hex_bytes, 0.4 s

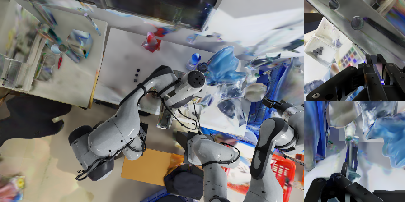R 642 952 82, 8 87 48, -98 -1 18, 88. L 164 995 129, -1 100 0, -45 0 89, 14. Camera 1326, 0 100 8, 100 0 0

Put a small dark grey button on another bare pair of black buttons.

800800800800800800000B40C3B8838057F6540FFC
